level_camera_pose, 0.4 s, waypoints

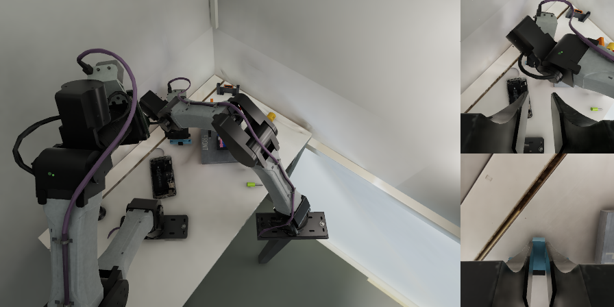R -164 817 506, -2 84 54, 100 0 3, 13. L -198 512 352, 7 51 85, 99 -17 2, 26. Camera 837, 1 88 47, 100 -1 0
R459704377498584554600500503013 L451628338507551585599483502026

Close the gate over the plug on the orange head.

R459695377497583555600502503000 L450628338506552585599483503027
